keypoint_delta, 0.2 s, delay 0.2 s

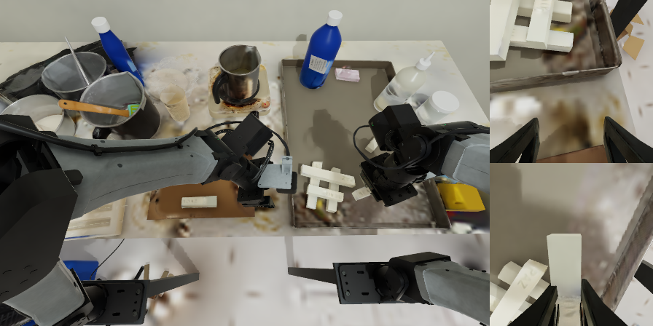R 315 506 167, 20 98 6, 34 -1 -94, 21. L 68 525 161, 59 80 -13, -14 -6 -99, 58. Camera 599, 0 91 42, 100 0 0

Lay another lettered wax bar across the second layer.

R456498507469500499478500560 L361479484521498520505489531
